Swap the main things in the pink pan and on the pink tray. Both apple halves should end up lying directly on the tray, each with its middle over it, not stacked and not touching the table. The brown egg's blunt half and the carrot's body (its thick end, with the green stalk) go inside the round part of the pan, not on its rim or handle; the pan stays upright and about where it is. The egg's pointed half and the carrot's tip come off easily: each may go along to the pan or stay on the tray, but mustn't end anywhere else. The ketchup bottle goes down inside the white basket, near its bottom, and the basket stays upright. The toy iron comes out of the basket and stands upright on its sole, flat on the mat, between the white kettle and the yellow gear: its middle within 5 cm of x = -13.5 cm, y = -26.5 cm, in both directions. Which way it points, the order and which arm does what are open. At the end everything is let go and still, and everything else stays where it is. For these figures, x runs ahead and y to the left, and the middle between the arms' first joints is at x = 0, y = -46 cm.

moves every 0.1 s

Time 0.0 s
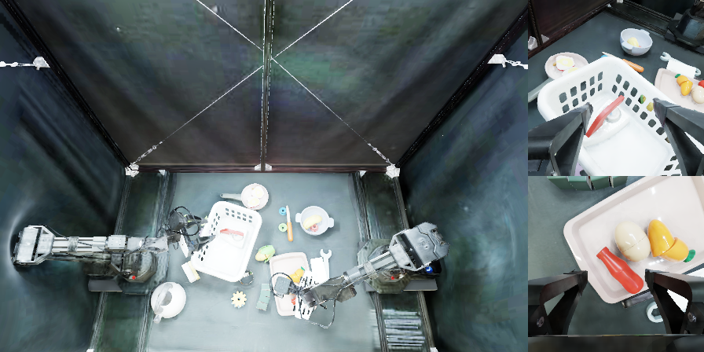C563 R538792279487599508469503405061 L459759331586533538546478414061

R504500499500495500486 L508507502496504504500
R509499499500490500486 L516515504493507508500
R509498498499485500492 L519505505493509507500
R505495497499489501500 L515498501494509506500
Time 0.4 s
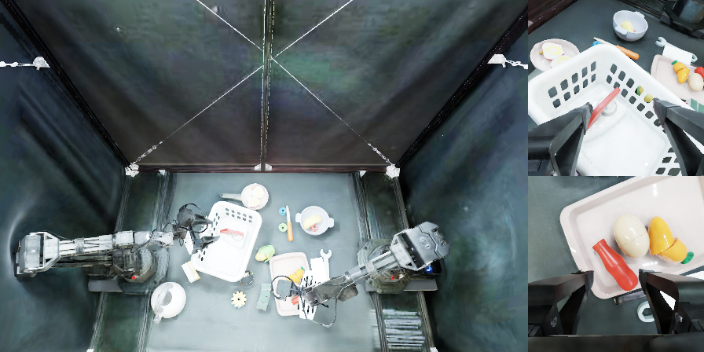C563 R541794280488599507481505402047 L463763331587542528541474413061

R501494496499495502500 L506501503494507510500
R502495496499491501500 L504506505493512520500
R506495496499483501500 L507509508494518528500
R508494495498478501500 L508512511495521532500
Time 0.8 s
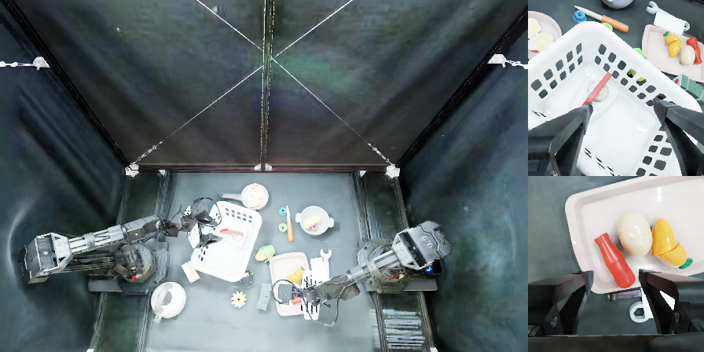C563 R542794279488599506498505400047 L465767332577564508532472409061

R509494495498478501500 L512510509498522531500
R509495495498478501500 L514510508499523530500
R508496496499480501500 L515508509503523529500
R506496496499481501500 L515507508506523528500
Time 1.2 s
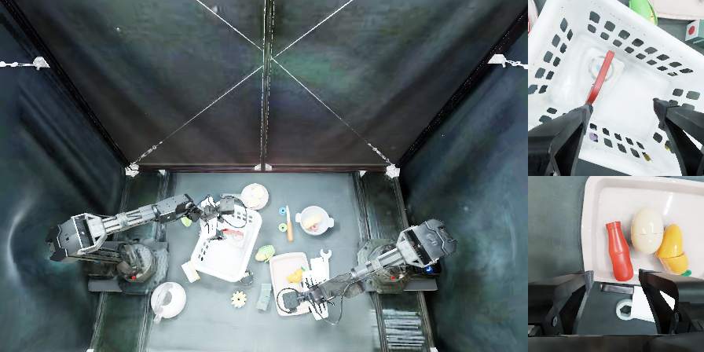C563 R546793279488599502526505403047 L469773334545589489515480403061

R506496495498486501500 L515505505510525526500
R507497495498491501500 L514504506512525525500
R504497496498496501500 L513502506514526523500
R502497496 L512501507515525522500
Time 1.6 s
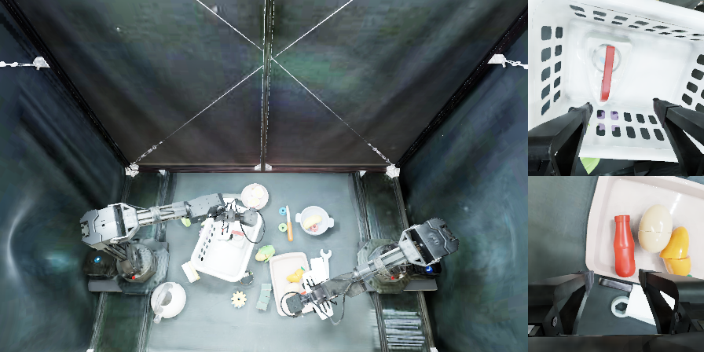C563 R548794279489599500536504407047 L474777336510599493488494401061

R500496496 L513506506511517513500
R500496496 L515512507507509505500
R499496496 L512507507503503500500
R499496496 L508498505503501498500
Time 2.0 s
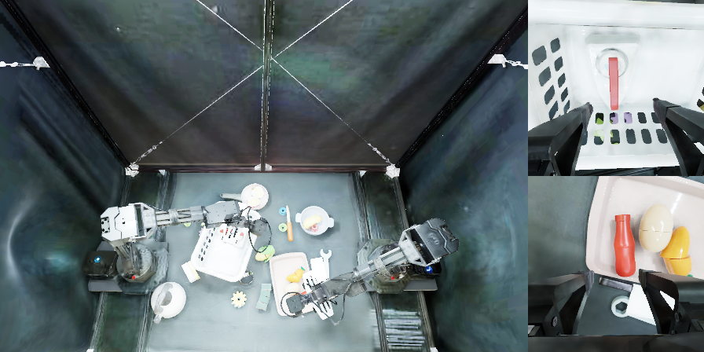C563 R548794279489599500536504407047 L477783337498600498476497403061

R499496496 L506492503502500497500
R499496496 L505491503502500497500
R499496496 L505491502502500497500
R499496497 L505491502502500497500
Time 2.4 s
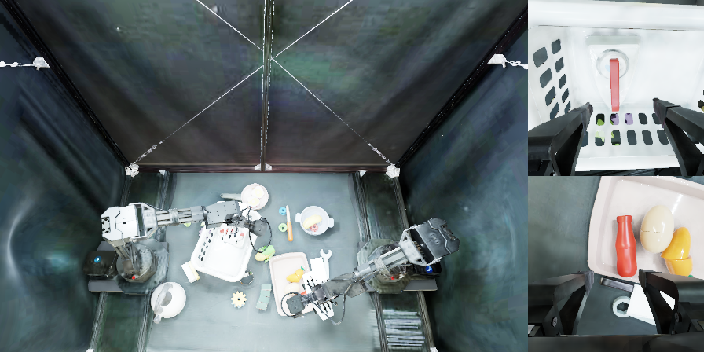C563 R548793278488599499536504407047 L477783337498600498476498403061

R500497498 L505491502502500497500
R499498500 L504491502502500498500
L504491502502500498500
L503492502
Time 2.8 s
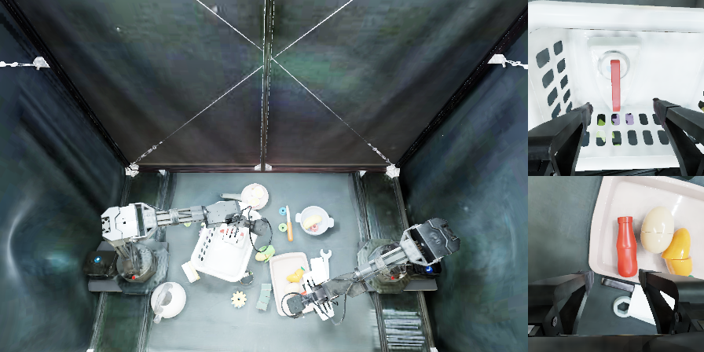C563 R548793278488599499536503407047 L477782337499600498476498403061

L503492502
L503493502
L503493502
L503493502
L502494502
L502494502
L502494502
L502494502
L502494502
L502494502
L501494501
L501494502
L501494502
L501495502
L501495502
R500512506500500501500 L500506504500500498477
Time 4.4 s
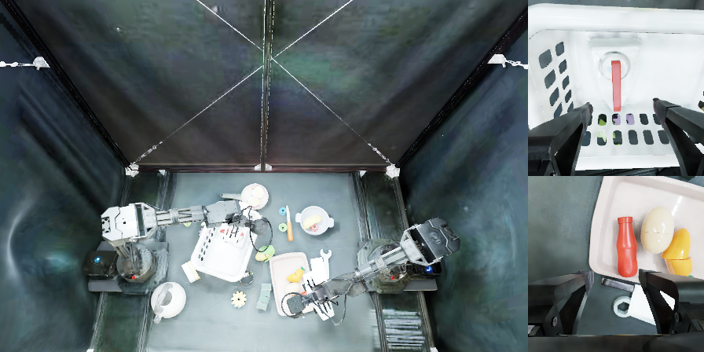C563 R548793278487599499537503407047 L478782337500600498476498403056

R499523513501500502500 L500518505500500498477
R500530515 L498525505500500499487
R502533512 L496527503
R502531507 L496524501
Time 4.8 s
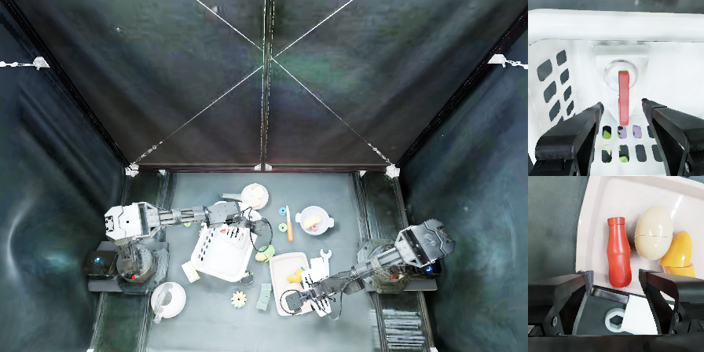C563 R547801280484599498536504407047 L479789338502600499475499403038

R502529505 L496522500
R503520504 L495516500
R503512504 L495509500
R505508504 L495505500
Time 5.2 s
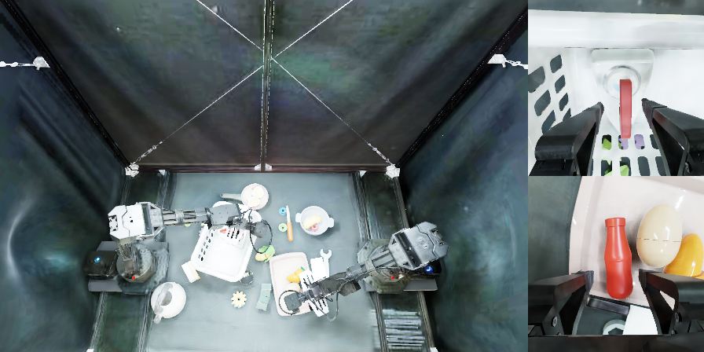C563 R546805281484599498536504407047 L479793338502600499475499403038

R505506504 L495503500
R505506504 L496502500
R505506503 L496502500
R505506503 L495503500
R505506504 L496502500
R505506503 L496503500
R505506504 L496502500
R505506504 L496503500
R505506504 L496502500
R505506504 L497502500
R505506504 L498502500
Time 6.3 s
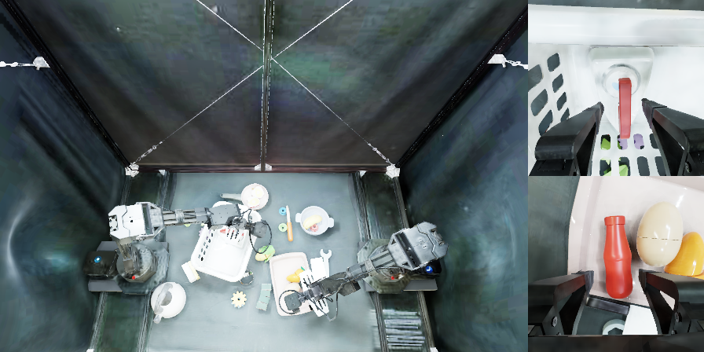C563 R546806281485599499536504407047 L478793338502600498475499403038

R503505503
R502503502
hold
hold
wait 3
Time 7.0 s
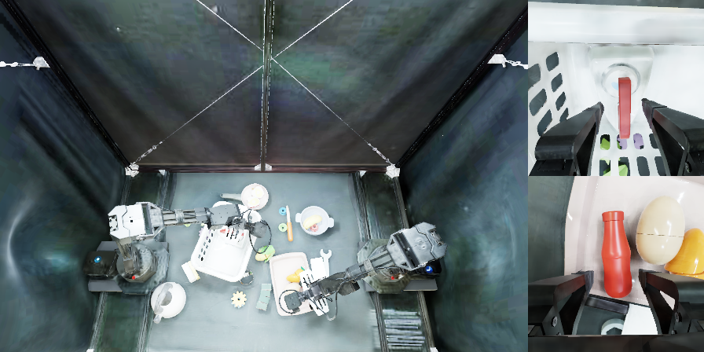C563 R547807282486599499536505407047 L478793338501600498475499403038

R501500500500499501460 L500500500500500500462
R500500500500499501460 L500500500500500500462
R500499499500500501468 L500500500500500500477
R500499499500500500473 L500500500500500500491
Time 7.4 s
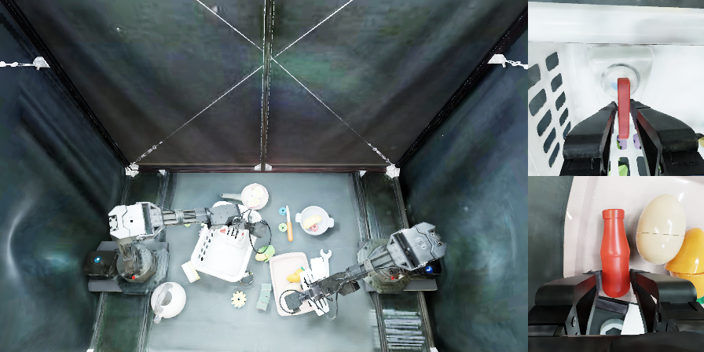C563 R547807282486599499537505407027 L478793338501600498475499403010

R500499499500500500474 L500500500500500500491
R500499499500500500474 L500500501500500500491
L500500500
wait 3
R501488500 L500480500
R502477500500501500490 L500461500
R497466501499502501490 L501436497500505499491
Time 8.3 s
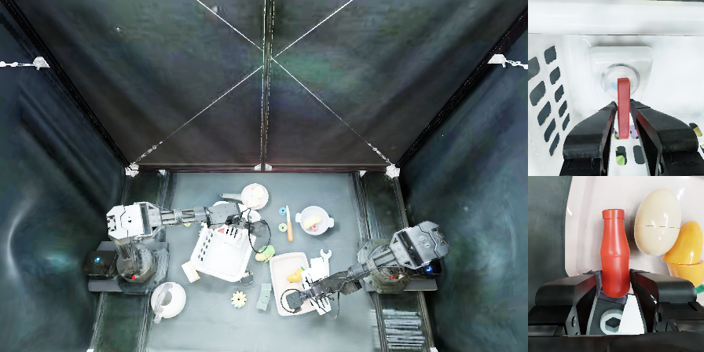C563 R549804283488599501537505407027 L476788338498600497475497403010

R493461502499503502490 L503419494501511497491
R486457508499504503490 L497422475501516496491
R480455512499504503490 L493430457501519496491
R471459519499506503490 L488449437500523497491
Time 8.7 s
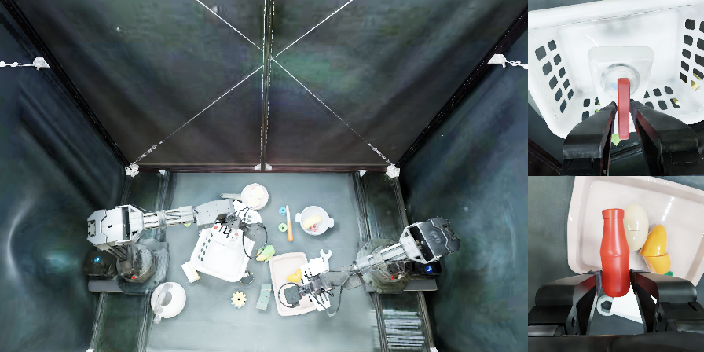C563 R545791286487599501533505406027 L474765329499600497458497410010

R465465523499508503490 L484464428500525497491
R459470528499509504490 L480477424500524498491
R456475530499509503490 L477486423500521499491
R452479533499509503490 L476491423500519499491
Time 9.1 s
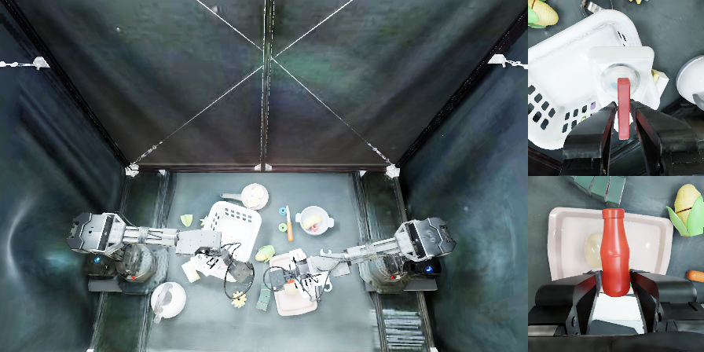C563 R532782296485599502523506403027 L468758303500600497434498425010

R450481535500508503490 L476493424500519499491
R448482537500508503490 L477507427499522500491
R446480538500508504490 L478520430499525500491
R443479540500508504490 L484543446499523500491
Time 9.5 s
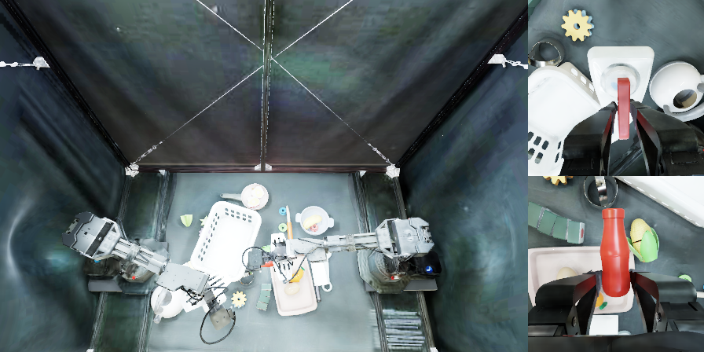C563 R514777308483599504513507401027 L461762277499600497416497446010

R441478542500508504490 L488561461500522500491
R439480544500509504490 L494566480500518500491
R438481545500510505490 L497565491500516500491
R440496544500511504490 L499550497500511500491
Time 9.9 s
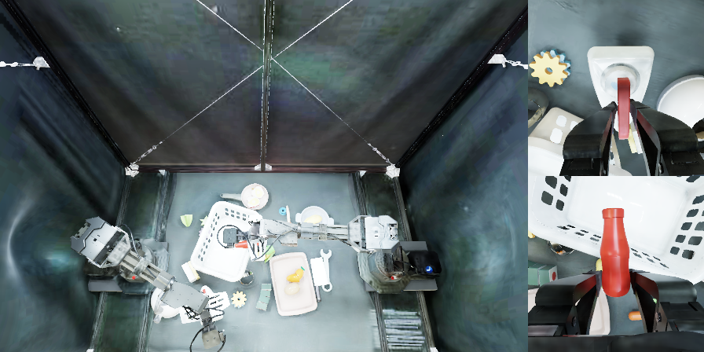C563 R493774323482598507502507400027 L459784270498600497406497465010

R443509542500512503490 L499538498500508500491
R458534531499512499490 L499527498500504500491
R471548522499511497490 L499522498
R484551511499509497490 L499513498
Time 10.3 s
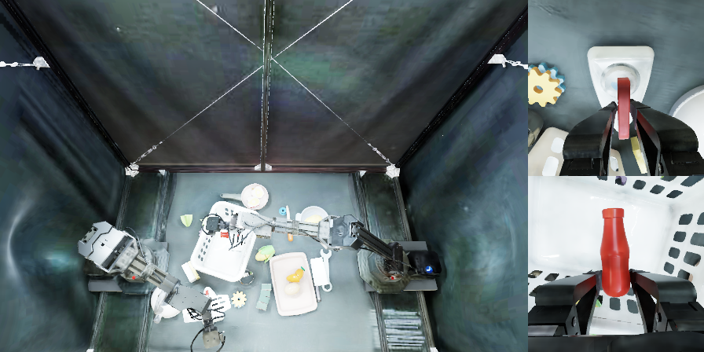C563 R481787333487599508490506401027 L459793270498600497405497469010

R491546505500507499490 L499506498
R493532503500505500490 L499502498
R495522501500504501490 L499501498
R496514501 L498501498
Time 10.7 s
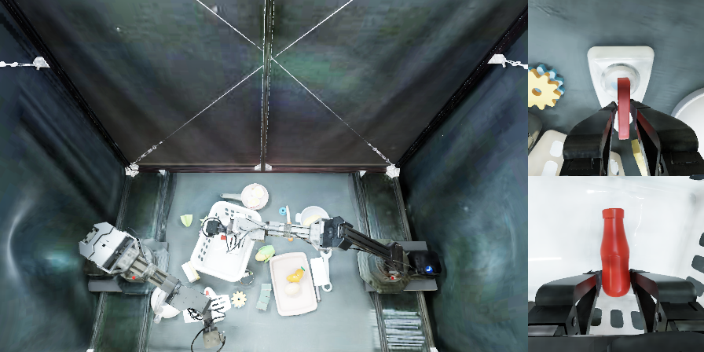C563 R480804334492599508483506402027 L459795270498600497405497469010

R496509501 L499500498
R497503500 L499500498
R497497500 L498500498
R498497500 L498500498
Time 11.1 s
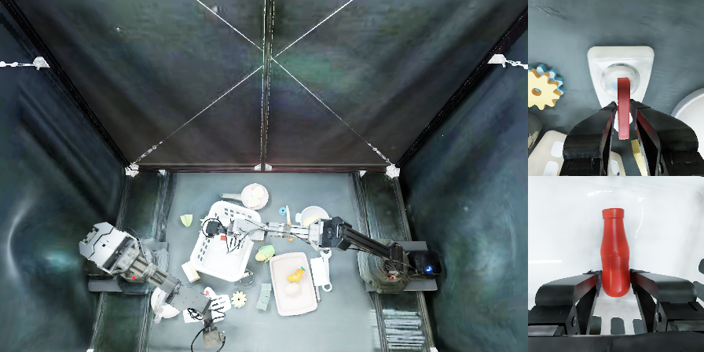C563 R479807334490599508482506402027 L459795270498600497405497469010

R498497500 L498500498
R499497500
R498496500
R499497500
R498496500
R499497500
R499496500
R499497500
R498495500
R498495500500500501528 L501500500500500500540
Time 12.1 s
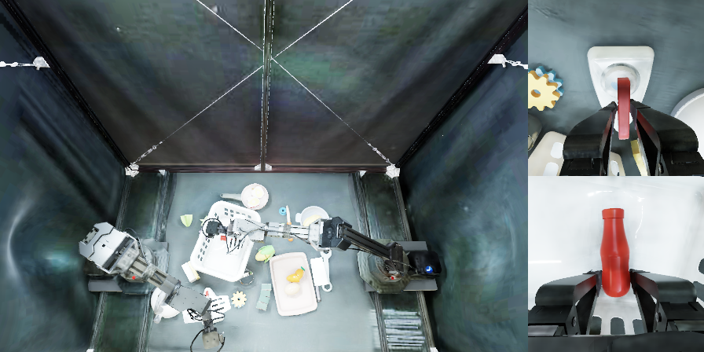C563 R479807334490599508482506402029 L459795270498600497405497470014

R499497500500500501528 L500500500500500500540
R499495500500500501522 L500500500501500500540
R497493499500500502505 L501500500500500500521
R498494499 L500500500500500500507
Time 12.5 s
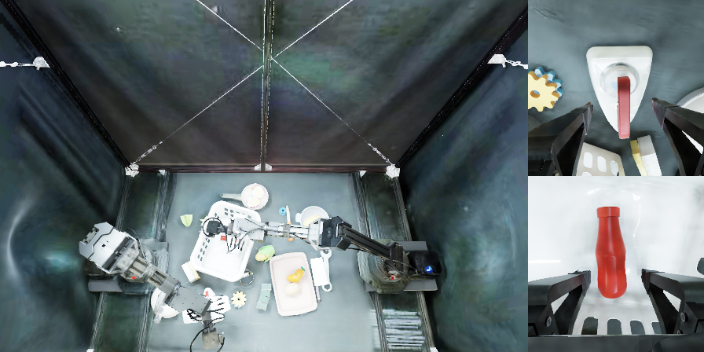C563 R479807335491599508482507402053 L458795270498600497405497470059

R497493498
R498493498
R498493498
R499474497500501502500 L501482501500498500500
R501455496500503502500 L501464502500496500500
R505430496500507504500 L509447503499489498500
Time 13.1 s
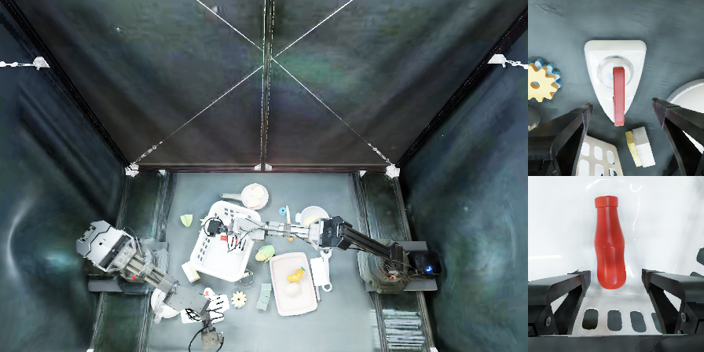C563 R482805334495600508479507402054 L457789270496600498406495467059

R505408498500511507500 L514441507498482497500
R518405503501511509500 L523446518497478496500
R532412508501511508500 L531452526497477495500
R550431514501516507500 L538462532482473488500
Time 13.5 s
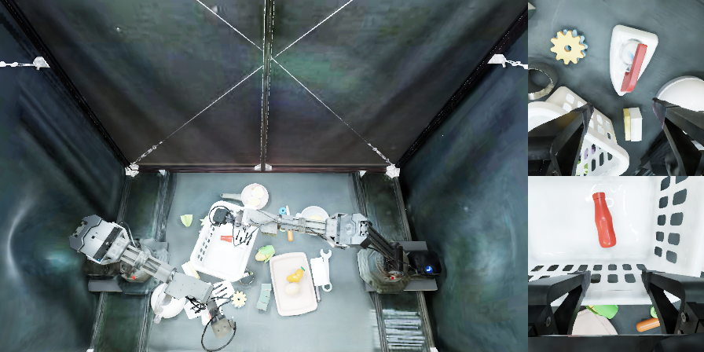C563 R490780335491599509466506406054 L464772276501600493417496445059

R563448521500521505500 L543468534468470480500
R570465524500520504500 L547474540462471468500
R573474525501517504500 L546481543462473462500
R573480523501514504500 L545483544473471456500
